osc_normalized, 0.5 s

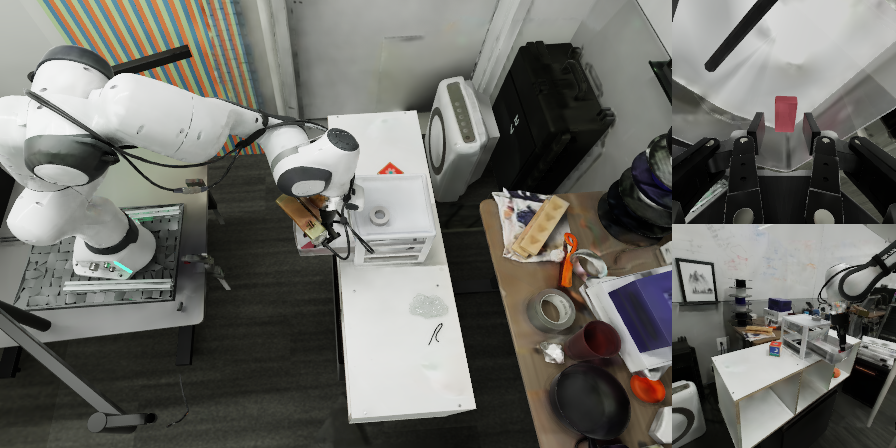R 518 -45 391, -25 -18 -95, 60 -80 0, 36. Camera 559 -516 1403, 2 45 -89, 100 -6 -1

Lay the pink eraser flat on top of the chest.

[0.002, 0.001, -0.033, 0.000, 0.000, 0.000, 0.14]
